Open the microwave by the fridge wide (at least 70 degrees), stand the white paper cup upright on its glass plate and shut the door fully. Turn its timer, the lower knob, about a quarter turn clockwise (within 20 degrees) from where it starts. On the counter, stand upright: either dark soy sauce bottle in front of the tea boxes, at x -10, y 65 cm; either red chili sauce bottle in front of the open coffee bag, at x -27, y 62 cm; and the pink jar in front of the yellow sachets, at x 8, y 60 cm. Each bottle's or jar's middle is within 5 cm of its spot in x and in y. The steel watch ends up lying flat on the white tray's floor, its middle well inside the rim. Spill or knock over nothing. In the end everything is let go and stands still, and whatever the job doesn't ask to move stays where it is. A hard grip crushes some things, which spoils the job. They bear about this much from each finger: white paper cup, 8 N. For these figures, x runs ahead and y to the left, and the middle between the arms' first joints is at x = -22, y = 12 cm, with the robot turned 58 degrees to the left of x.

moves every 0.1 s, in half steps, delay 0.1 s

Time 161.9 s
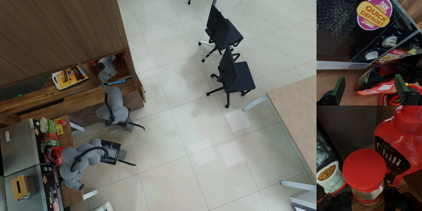C573 R382897513511561578599500486048e403878350 L239986216411535529499434575091e333865254

R499500503500500500460
R500500500501500502460
R499500498501500502460
hold
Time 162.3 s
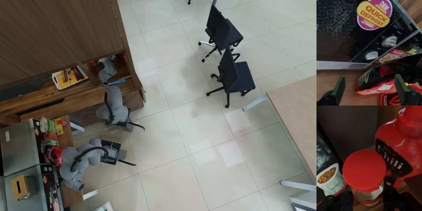C573 R382897514511561578599499486048e402877351 L239986216411535529499434575091e333865254

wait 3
R498488488
R498478480
R497466472
R497456463
R497458465
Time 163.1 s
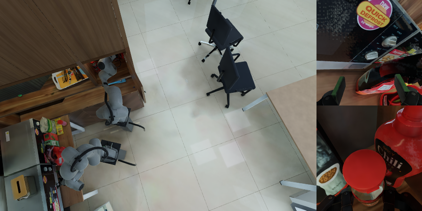C573 R381896513510561578599501486048e403878350 L239986216411535529499434575091e333865254

R500466473
R502476480
R503482484
R504484486
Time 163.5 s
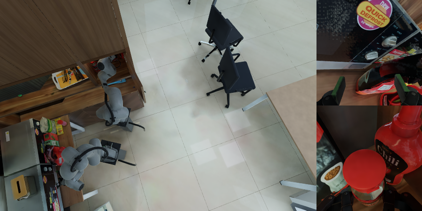C573 R381894511510561579599502486048e404879348 L239986216411535529499434575091e333865254

R504484486
R503484489
R503486491
R504492494
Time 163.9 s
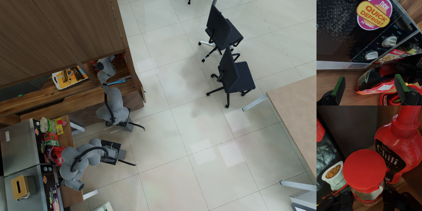C573 R381892510510561578599501486048e404879348 L239986216411535529499434575091e333865254

R504498499
R504502501
R503504501
hold
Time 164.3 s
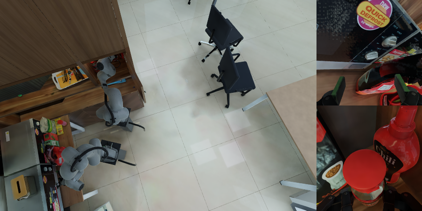C573 R381891509511561578599500487048e404880347 L239986216411535529499434575091e333865254

hold
R499504503
R499504503
R499504503
R499504503
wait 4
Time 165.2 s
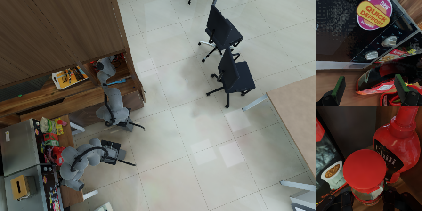C573 R382892509511562578599500486048e404880347 L239986216411535529499434575091e333865254

hold
R495494470500488500490
R489490440500476500490
R486486418500468500490
R483484396501460502490
R478486385501456504490
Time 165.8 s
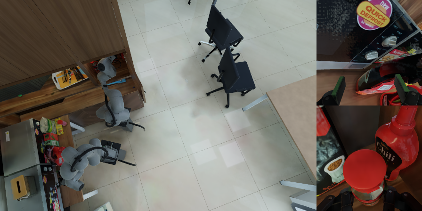C573 R381890505505562578600499494048e407884344 L239986216411535529499434575091e333865254

R472490387501456504490
R466494387501454504490
R462496388501452502490
R462496395501454502490
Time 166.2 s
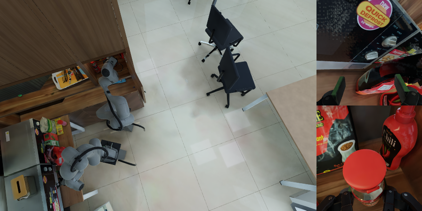C573 R380887488488562578599499515048e417899335 L239986216411535529499434575091e333865254

R461494397501454502490
R460494395501454502490
R460494402501456502490
R460494402501454504490
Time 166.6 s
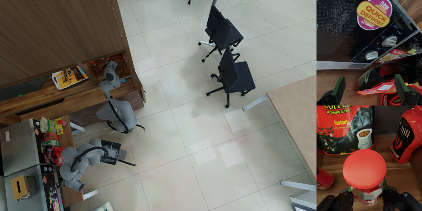C573 R376885476475562574595499532048e424911332 L239986216411535529499434575091e333865254

R458496402501452504490
R460496408501454502490e530572503
R457494407501454502490e524562503
R457492407501456502490
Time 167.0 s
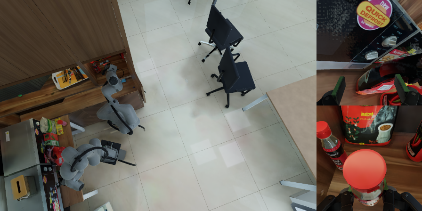C573 R370884460458562567584500554048e429922331 L239986216411535529499434575091e333865254

R462492414500460500490
R460492414500458500490
R457490413501456502490e516530510
R457490417499456503490e511522509
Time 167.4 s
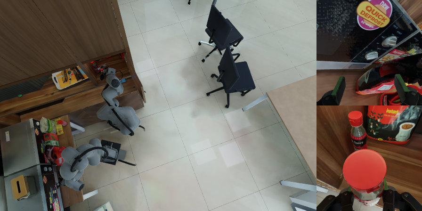C573 R364883448447562558573499568048e430928331 L239986216411535529499434575091e333865254

R455490418499456503490
R453490419500458500490
R452490423500460500490e511506513
R444492423500458500490e511502515
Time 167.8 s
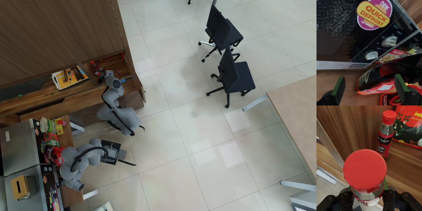C573 R357881436436561546558499581048e430930331 L239986216411535529499434575091e333865254

R440492425498458501490
R440494425498458501490
R436498426498458501490
R434502425498458501490e516498524
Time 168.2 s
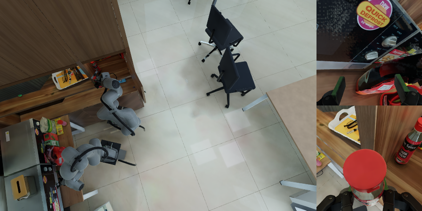C573 R348880425429561534542499591048e431930332 L239986216411535529499434575091e333865254

R432506425498458501490e512496519
R448510443498468501490
R447516446497472499490
R442520443497472499490
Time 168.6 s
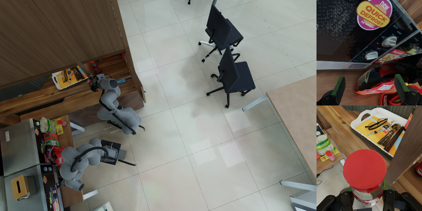C573 R339880415424561522526499596048e432930333 L239986216411535529499434575091e333865254

R433522435497468499490e506498511
R445520446497472499490e502496506
R443522447498474501490
R441524447498474501490
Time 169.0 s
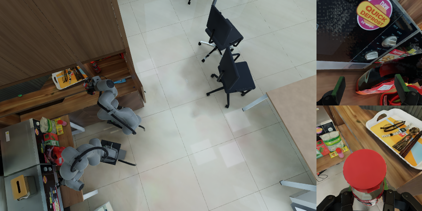C573 R331883407422561512514499599048e432929334 L239986216411535529499434575091e333865254

R433528442498474501490
R443522453499478503490e505498509
R440524452499478503490e505500509
R439526453499478504490
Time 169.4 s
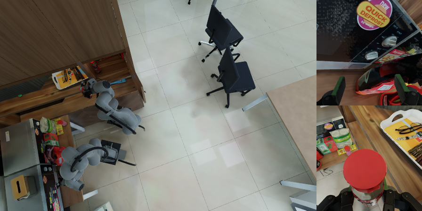C573 R322887399422563503503499600048e432929334 L239986216411535529499434575091e333865254

R432530446499476504490
R442526458499480503490
R441530454497480503490
R440532452497480505490e512500519
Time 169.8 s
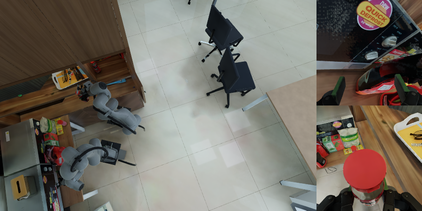C573 R313892391422563495493499600048e433929334 L239986216411535529499434575091e333865254

R432534446497480505490e513498521
R444530455499484504490
R444534455499484503490
R441534454499482503490
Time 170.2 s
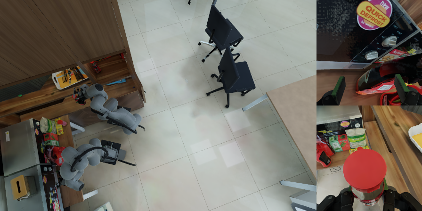C573 R305897384423563489485499599048e433929336 L239986216411535529499434575091e333865254

R435538447497480503490
R444532457497482503490
R444534455497482503490
R440536452497480503490
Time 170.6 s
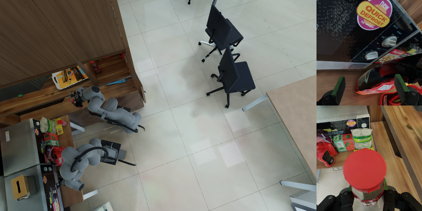C573 R296904377424562483477499597048e435927339 L239986216411535529499434575091e333865254

R434540445497478503490
R445534454498482501490
R445538453498480501490
R444538451498478501490
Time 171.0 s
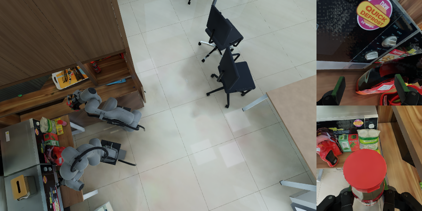C573 R288910370426562476469499595048e436922343 L239986216411535529499434575091e333865254

R438542444497476503490
R449536451496480501490
R446540450496478501490
R446542448498476501490
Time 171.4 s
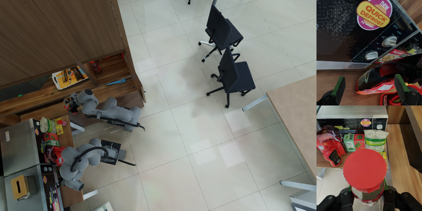C573 R280917364428562469460499592048e435914349 L239986216411535529499434575091e333865254

R440546444498474501490
R449538451498478501490
R448542449498476501490
R447544446498474501490
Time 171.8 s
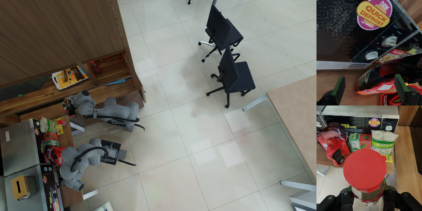C573 R273924358432562462451499587048e432903356 L239986216411535529499434575091e333865254

R443550441496472501490e434392563
R452542448497476499490e437406552
R449546447497474499490
R447544446498472501490
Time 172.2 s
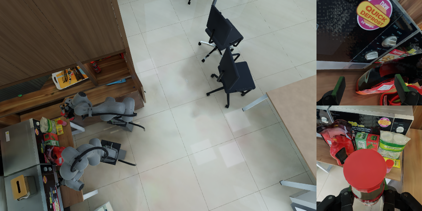C573 R267933351437562454441500581048e424891363 L239986216411535529499434575091e333865254

R441546439498468501490
R447534446498472501490
R445538446496472501490
R443538447496470501490
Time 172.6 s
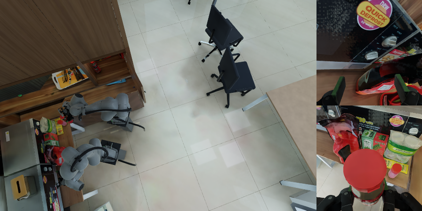C573 R261942345444563447431499572048e412879369 L239986216411535529499434575091e333865254

R439546442494468502490
R446536450496472501490
R442540449496474501490
R441542447496474501490
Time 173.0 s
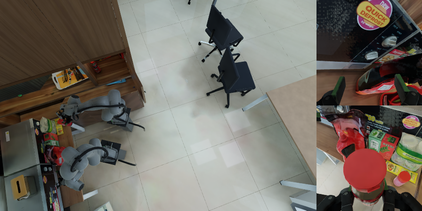C573 R255951339452563439422500562048e396870373 L239986216411535529499434575091e333865254

R437546442494472502490
R446538450496476501490
R446542448496474501490
R444544444494474502490
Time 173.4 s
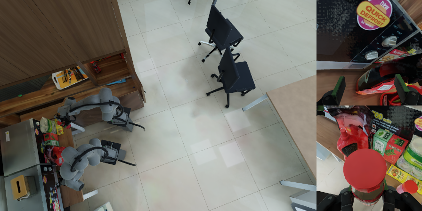C573 R249960333459564435415500553048e379865374 L239986216411535529499434575091e333865254

R443546439494472502490
R451536444492476502490
R450538443492476502490
R449542441492476502490
